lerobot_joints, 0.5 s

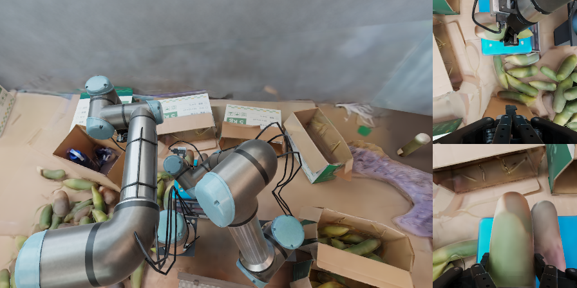R joints 136 -65 126 -165 -106 -132, 330 212 192, 37 -2 -93, -7 -100 0, 64. L joints 102 -105 115 -99 -90 -72, 340 417 452, 0 0 -100, -99 11 0, 1. Camera -160 30 1272, 51 3 -86, 4 -100 -1
{"right_j1.pos": 135.9, "right_j2.pos": -64.7, "right_j3.pos": 125.5, "right_j4.pos": -165.4, "right_j5.pos": -106.4, "right_j6.pos": -132.0, "right_grip.pos": 73, "left_j1.pos": 101.7, "left_j2.pos": -105.3, "left_j3.pos": 114.6, "left_j4.pos": -99.1, "left_j5.pos": -90.2, "left_j6.pos": -72.1, "left_grip.pos": 1}

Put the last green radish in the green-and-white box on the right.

{"right_j1.pos": 121.6, "right_j2.pos": -84.4, "right_j3.pos": 133.8, "right_j4.pos": -157.6, "right_j5.pos": -102.4, "right_j6.pos": -146.1, "right_grip.pos": 27, "left_j1.pos": 101.7, "left_j2.pos": -105.3, "left_j3.pos": 114.6, "left_j4.pos": -99.1, "left_j5.pos": -90.2, "left_j6.pos": -72.1, "left_grip.pos": 0}
